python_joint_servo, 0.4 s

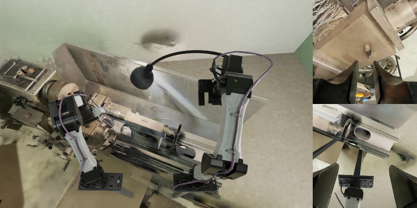R joints -11 86 111 -88 -5 -10, 277 -273 297, 45 0 -89, 1 -100 0, 87. L joints 22 131 79 -38 0 81, 345 407 -85, 0 0 -100, -86 -52 0, 25. Camera -106 -45 925, 51 1 -86, 1 -100 0
right.servo_j([-0.190, 1.509, 1.930, -1.533, -0.089, -0.179])
right.gripper.move(0.087)
left.servo_j([0.386, 2.283, 1.377, -0.663, -0.005, 1.411])
left.gripper.move(0.025)

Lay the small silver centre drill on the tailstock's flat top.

left.servo_j([0.377, 2.333, 1.361, -0.605, -0.007, 1.403])
left.gripper.move(0.026)
